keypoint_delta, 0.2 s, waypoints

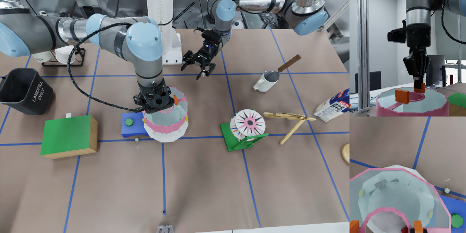R -55 574 306, 0 100 0, -94 0 -35, 11. L 89 573 465, -58 0 -81, -81 0 58, 76. Camera 823, 4 91 42, 100 -4 0

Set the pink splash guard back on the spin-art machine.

R503565500491499498512499506 L500500500496500503504500497
